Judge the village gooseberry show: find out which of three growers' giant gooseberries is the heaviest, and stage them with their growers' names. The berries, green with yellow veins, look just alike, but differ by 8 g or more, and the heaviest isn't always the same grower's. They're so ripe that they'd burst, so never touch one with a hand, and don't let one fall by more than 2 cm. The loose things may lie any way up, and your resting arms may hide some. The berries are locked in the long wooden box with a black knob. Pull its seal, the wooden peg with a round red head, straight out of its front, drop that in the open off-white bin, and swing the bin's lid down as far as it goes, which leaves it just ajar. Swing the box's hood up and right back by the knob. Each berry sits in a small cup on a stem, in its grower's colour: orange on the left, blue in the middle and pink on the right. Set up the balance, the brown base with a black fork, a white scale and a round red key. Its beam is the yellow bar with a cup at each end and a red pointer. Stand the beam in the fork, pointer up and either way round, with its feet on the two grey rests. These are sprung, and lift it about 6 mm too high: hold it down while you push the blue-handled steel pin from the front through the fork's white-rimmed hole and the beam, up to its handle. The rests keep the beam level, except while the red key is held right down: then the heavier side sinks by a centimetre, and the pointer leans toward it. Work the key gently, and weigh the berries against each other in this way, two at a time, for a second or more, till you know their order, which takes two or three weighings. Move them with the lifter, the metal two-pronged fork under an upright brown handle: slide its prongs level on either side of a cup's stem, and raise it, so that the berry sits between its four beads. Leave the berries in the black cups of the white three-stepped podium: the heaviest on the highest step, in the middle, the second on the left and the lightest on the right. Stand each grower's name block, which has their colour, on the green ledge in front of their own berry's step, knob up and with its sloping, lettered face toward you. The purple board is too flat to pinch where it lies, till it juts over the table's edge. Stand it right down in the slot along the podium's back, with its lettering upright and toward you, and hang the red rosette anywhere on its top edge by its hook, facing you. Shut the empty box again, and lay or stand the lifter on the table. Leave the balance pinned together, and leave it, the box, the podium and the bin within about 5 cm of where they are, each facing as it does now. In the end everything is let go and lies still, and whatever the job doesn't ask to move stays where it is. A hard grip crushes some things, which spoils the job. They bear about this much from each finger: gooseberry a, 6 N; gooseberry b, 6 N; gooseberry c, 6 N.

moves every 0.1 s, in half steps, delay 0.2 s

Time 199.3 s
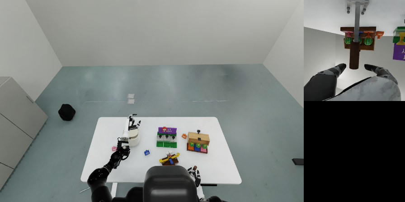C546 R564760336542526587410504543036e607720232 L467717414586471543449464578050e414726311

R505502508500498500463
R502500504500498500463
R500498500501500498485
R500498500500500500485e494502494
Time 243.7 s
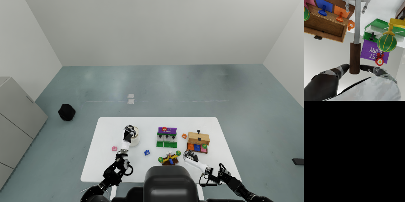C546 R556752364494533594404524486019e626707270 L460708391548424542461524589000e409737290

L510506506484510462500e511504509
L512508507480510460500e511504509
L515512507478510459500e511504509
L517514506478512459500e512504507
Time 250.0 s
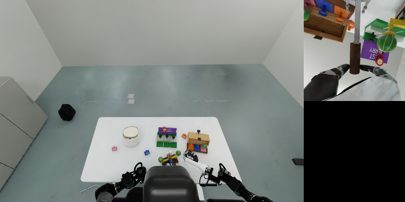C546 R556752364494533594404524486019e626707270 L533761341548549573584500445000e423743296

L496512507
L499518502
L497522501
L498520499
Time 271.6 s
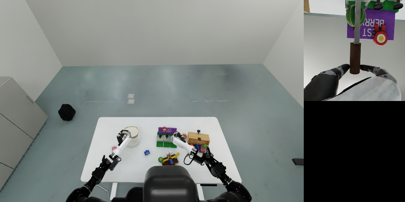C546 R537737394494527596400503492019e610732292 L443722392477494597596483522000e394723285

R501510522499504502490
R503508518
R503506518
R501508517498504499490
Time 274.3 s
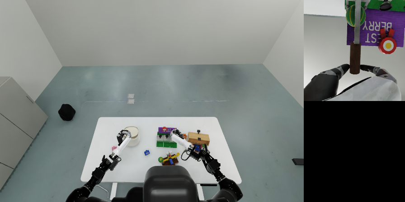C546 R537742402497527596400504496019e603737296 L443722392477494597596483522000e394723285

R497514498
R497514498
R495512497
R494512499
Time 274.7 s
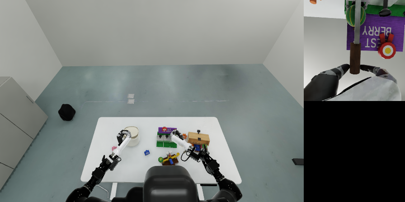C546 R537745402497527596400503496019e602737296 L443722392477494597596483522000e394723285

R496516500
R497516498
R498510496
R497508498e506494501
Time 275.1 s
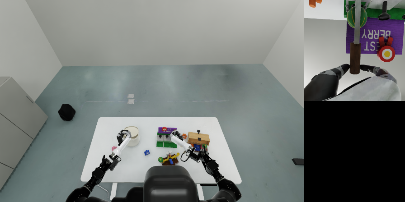C546 R537747402497527596400503496019e602738296 L443722392477494597596483522000e394723285

R497506498e505492503
hold
hold
hold
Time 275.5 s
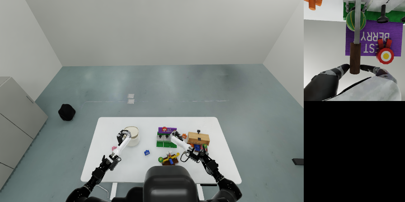C546 R536748402497527596400503496019e603737296 L443722392477494597596483522000e394723285

hold
R498504499
R498508499
R500512500
R500512500
R499508494
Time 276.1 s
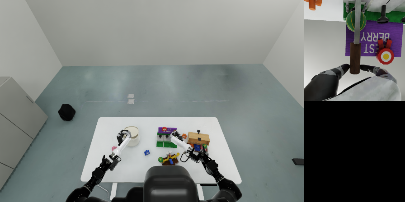C546 R536748402497527596400503496019e603737296 L443722392477494597596483522000e394723285

R497506486
R495500474
R496500469
R497500477
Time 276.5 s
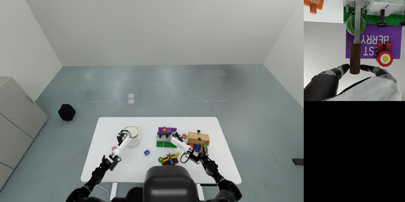C546 R536750399497527596400503496019e603738294 L443722392477494597596483522000e394723285

R500500481
R501498484
R499498483
R499498483
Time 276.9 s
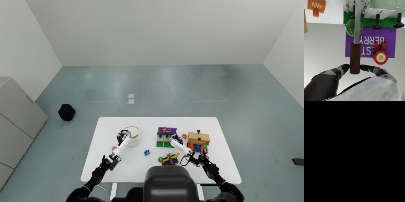C546 R536750395497527596400503496019e604738291 L443722392477494597596483522000e394723285

R498498487
R500498488
R499496486
R499498490
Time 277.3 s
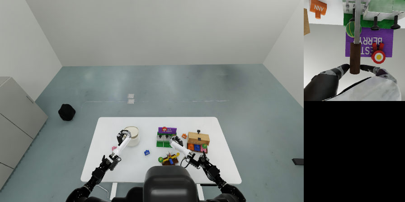C546 R535750392497527596400503496019e605738289 L443722392477494597596483522000e394723285

hold
hold
hold
hold
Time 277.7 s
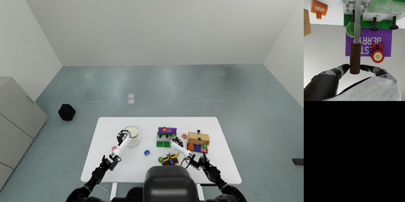C546 R535750391497527596400503496019e606738287 L443722392477494597596483522000e394723285

R503488495
R508476491
R518458474502502501490
R528446458502504501490
R541444441500506500490
R552446431
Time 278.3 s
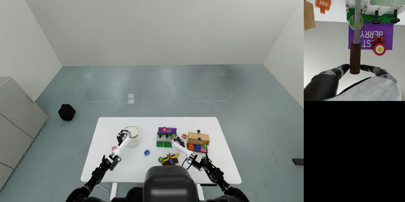C546 R539742386498527596400502497019e611734282 L443722392477494597596483522000e394723285

R551462433499504497490
R549476443499506497490e528458431
R545482446498506499490e521458431
R547488449498506499490
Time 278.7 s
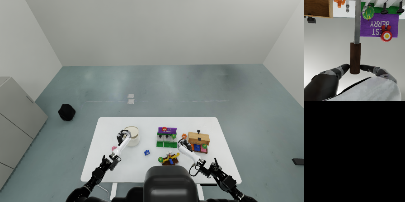C546 R549732374502526596400503502019e619724270 L443722392477494597596483522000e394723285

R554496454498506499490
R555498456498506499490
R559510466497506498490
R564518476497506498490e493472451
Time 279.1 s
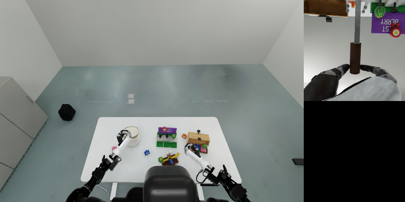C546 R560728364507525597400502507019e622714257 L443722392477494597596483522000e394723285

R568522485497508498490e488490455
R568528500497510501490
R568536511499510502490
R566536515499510502490
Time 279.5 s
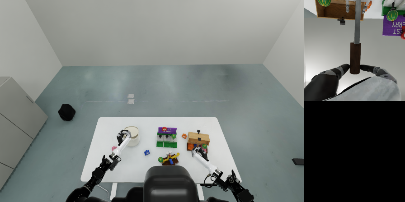C546 R570731361510526596401503510019e622709250 L443722392477494597596483522000e394723285

R556542520499508502490
R550548526500506500490
R547546527500506500490
R532528517
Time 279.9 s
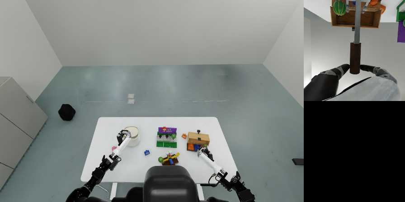C546 R583740365515526595401504515019e621713250 L443722392477494597596483522000e394723285

R520526513
R518530513
R520530513499504502490
R517524510
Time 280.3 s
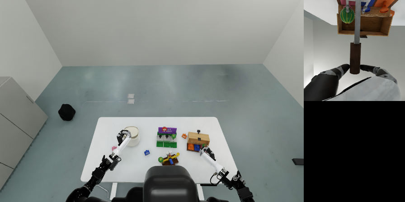C546 R588746368517526595401504516019e620717253 L443722392477494597596483522000e394723285

R512522507
R509518505
R507516504
R507516504
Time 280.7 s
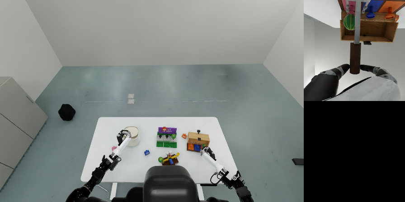C546 R591750370518526595402504518019e619720255 L443722392477494597596483522000e394723285

R507516504
R505516503
R503512502
R503508502
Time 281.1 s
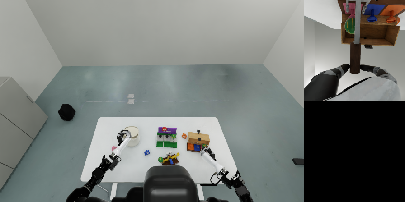C546 R592753371518526595402504518019e619722256 L443722392477494597596483522000e394723285

R503504499
R503504499
hold
hold
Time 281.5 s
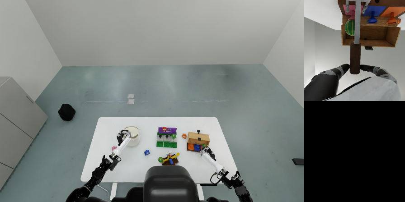C546 R592754371518526595402503518019e618723256 L443722392477494597596483522000e394723285

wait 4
R501500503
R502500508
R506500518
R507500523500502500490
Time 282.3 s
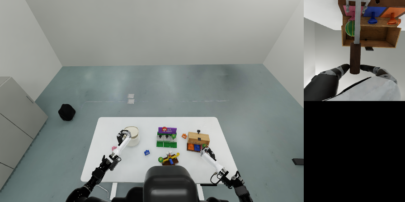C546 R592754371518527595402503518019e618723257 L443722392477494597596483522000e394723285

R508498526
R507500523
R507500519e508492521
R507500516e510488518
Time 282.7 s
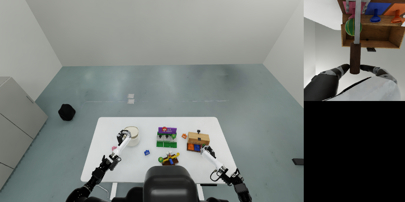C546 R594754376519527595402503519019e618724260 L443722392477494597596483522000e394723285

R507496516
R507496516
R506500513
R505500510
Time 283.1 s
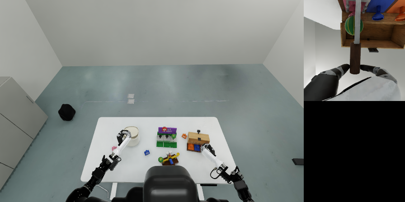C546 R595754379519526595402503519020e619724263 L443722392477494597596483522000e394723285

R504500509497500501490
R501500506
hold
hold
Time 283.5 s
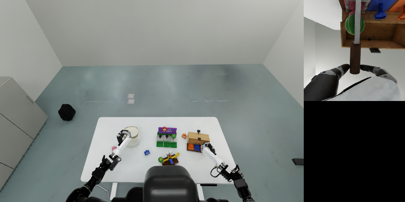C546 R595754381519528594402503519020e619724265 L443722392477494597596483522000e394723285

hold
R502498501
R500496500
R500492500
R497486501
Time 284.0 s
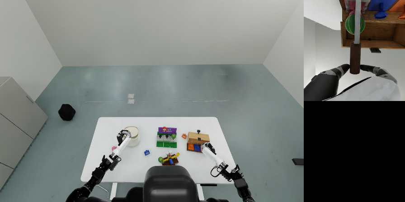C546 R595754381519528594402503519020e619724265 L443722392477494597596483522000e394723285

R497482501
R498484499
R500486500
R499486502e509484501
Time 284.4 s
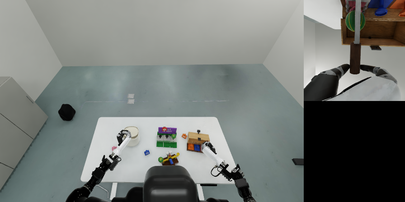C546 R595752381519528594402503519020e620723265 L443722392477494597596483522000e394723285

R497488501e508484502
R496490500
R496492500
R497496501
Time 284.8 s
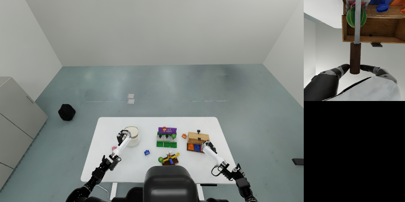C546 R596750381519528594402503519020e621721265 L443722392477494597596483522000e394723285

hold
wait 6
R498494499
R498490499
R503480499
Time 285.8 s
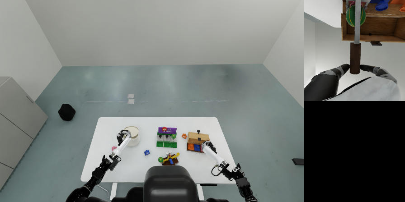C546 R595749381519528594402503519020e621720265 L443722392477494597596483522000e394723285

R503472499
R502474501
R500482500
R501492498
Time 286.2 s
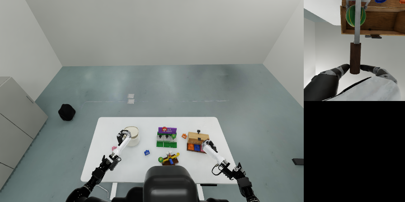C546 R595745381519528594402502519020e622718264 L443722392477494597596483522000e394723285

hold
hold
hold
hold
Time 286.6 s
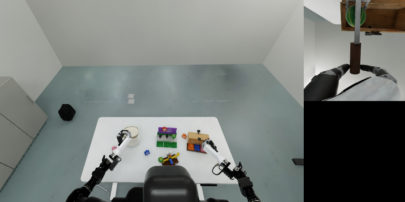C546 R595744381519528594402503519020e623716263 L443722392477494597596483522000e394723285

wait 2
R494496491
R487494483
R474494463500494500490
R462492446500492500490
R474498463498494499490
R471498463498494499490
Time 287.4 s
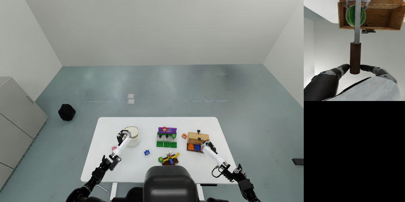C546 R590741374516527595401502516020e623713260 L443722392477494597596483522000e394723285

R463490454500492500490e494486464
R462492451498492499490e492492463
R461496453497492501490
R453494450499490502490
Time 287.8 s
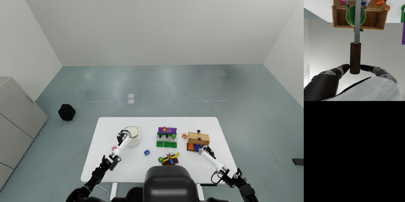C546 R583739366512527596401503511020e623709254 L443722392477494597596483522000e394723285

R456494457499492502490
R452494464498492499490
R444492465498488499490
R450494471500488500490e493506484
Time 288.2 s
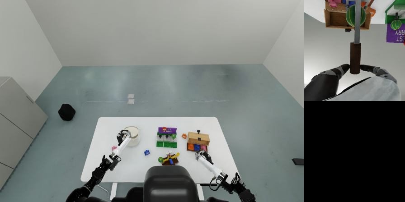C546 R575738358506527596400503506020e622706249 L443722392477494597596483522000e394723285

R446496485500488500490e496518500
R435494495499488502490
R443492500501488503490
R445494513502488501490
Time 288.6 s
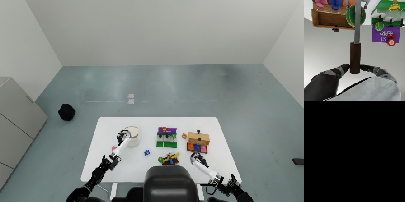C546 R562737353497528596400503496020e622708249 L443722392477494597596483522000e394723285

R442500525500488500490
R446494528502488501490
R458494526502492501490
R470500526502494501490
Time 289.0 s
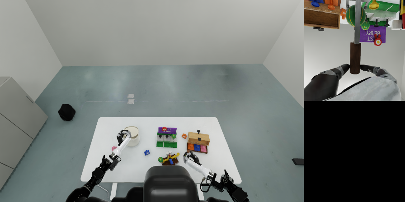C546 R552736356489528595401503488020e622713255 L443722392477494597596483522000e394723285

R476500523e499518537
R483502520500496500490e502510532
R488504516
R492504514
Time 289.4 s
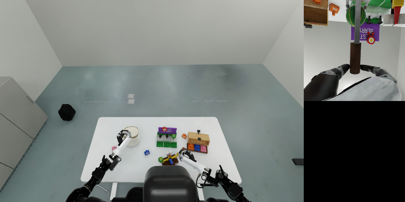C546 R544736360484527595401503483020e621719263 L443722392477494597596483522000e394723285

R491504511499498502490
R492504514
R490504513500498500490
R491504511e502500520
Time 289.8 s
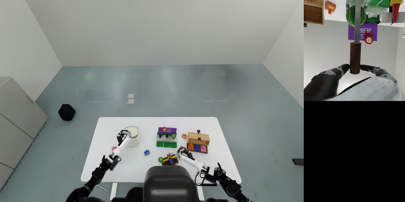C546 R542736363483527595402503482020e621721266 L443722392477494597596483522000e394723285

R496506507e503494514
R502504504
R503504502
R503504502
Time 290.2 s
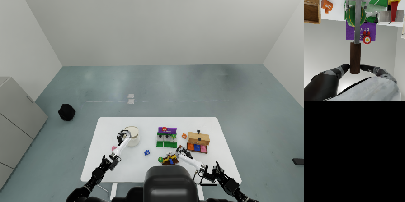C546 R541736364482527595402503481020e621721269 L443722392477494597596483522000e394723285

R503504502
R503504502
R503504502
hold
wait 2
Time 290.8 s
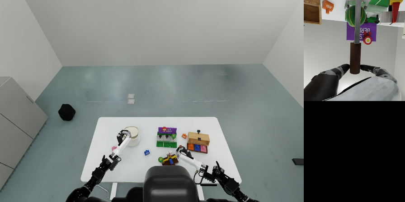C546 R541736364483527595402503481020e621721269 L443722392477494597596483522000e394723285

hold
R500504500
R499506502
R497512501
R497516501
R498520499
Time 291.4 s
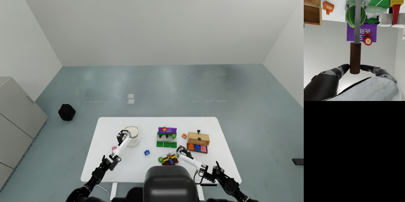C546 R541738364483527595402503481020e621722269 L443722392477494597596483522000e394723285

R500520500
R500512500e501496506
R498510499e503494507
R500512500
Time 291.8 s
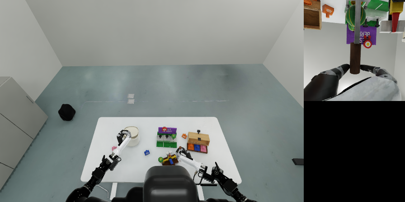C546 R541741364482527595402502481020e620723269 L443722392477494597596483522000e394723285

R502510501
R501510503
R500512500
R498510499
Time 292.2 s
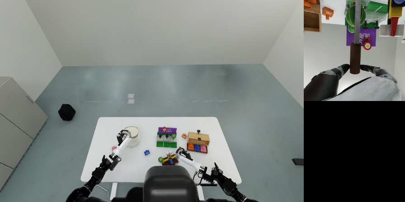C546 R541743364482527595402503481020e620723269 L443722392477494597596483522000e394723285

R498508499
R498506499e503494507
Re503492507
hold
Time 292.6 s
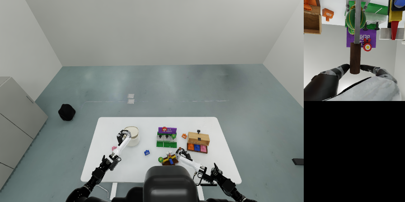C546 R541745364482527595402502481020e620724269 L443722392477494597596483522000e394723285

hold
hold
R502504501
R502508501
R500508500
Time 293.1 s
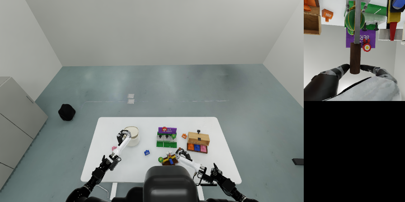C546 R541745364482527595402503481020e620723270 L443722392477494597596483522000e394723285

R498510499
R498506492
R499504486
R499500476
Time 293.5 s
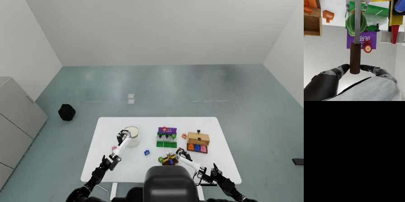C546 R542747364483527595402503481020e620723269 L443722392477494597596483522000e394723285

R498496468e512476488
R497496475e510478492
R496500476
R496498479
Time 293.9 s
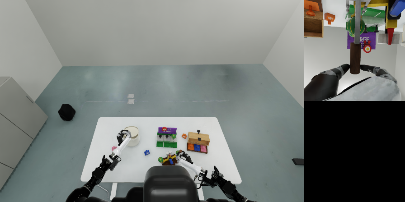C546 R542747360483527595402503482020e621721267 L443722392477494597596483522000e394723285

R496498479
R497496482
R497496486
R497496486
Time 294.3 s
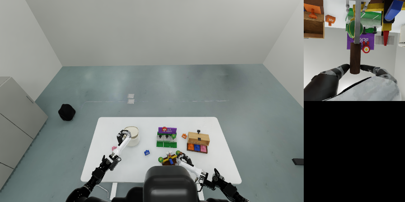C546 R542747356483528595402503481020e622718265 L443722392477494597596483522000e394723285

R498494485
R497494489
R497496493
R495496497
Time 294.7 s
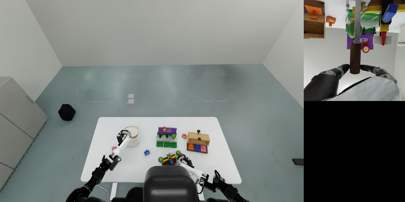C546 R542747354483528595402503481020e623717264 L443722392477494597596483522000e394723285

R495496497
R495494497
R495494497
hold
hold
